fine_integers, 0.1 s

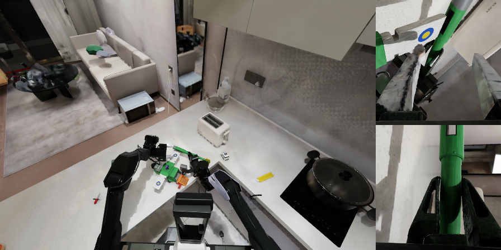R 544 20 74, 89 45 -10, 14 -6 99, 21. L 516 139 130, 49 -57 -65, 79 -2 61, 56. Camera -50 2 966, 70 3 -72, 4 -100 0
54400,1954,7416,11120,15991,15612,2065,51613,13883,12959,17921,14147,430,5626

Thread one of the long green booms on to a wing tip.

54298,2010,7763,11245,16364,15940,839,51612,13877,12963,17918,14158,419,5580
